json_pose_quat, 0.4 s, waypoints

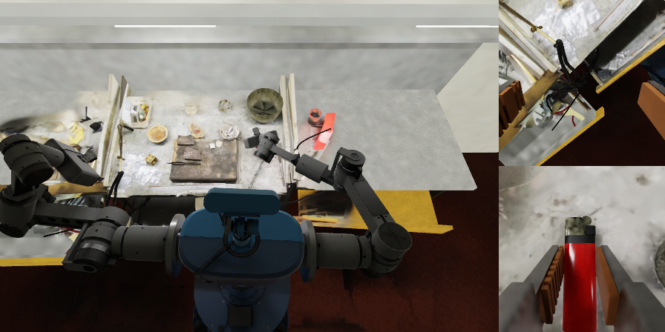R 572 -34 23, 50 20 -84, 38 -93 0, 19. L 222 486 342, 29 -2 -96, -64 -74 -18, 68. Camera -165 -13 1140, 47 0 -88, 4 -100 2
{"right": {"position": [0.572, -0.034, 0.023], "rotation": [0.053, -0.941, -0.185, -0.279], "gripper": 0.019}, "left": {"position": [0.222, 0.486, 0.342], "rotation": [0.042, -0.923, 0.355, -0.140], "gripper": 0.068}}

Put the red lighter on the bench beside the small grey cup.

{"right": {"position": [0.570, -0.031, 0.018], "rotation": [0.055, -0.940, -0.189, -0.278], "gripper": 0.031}}
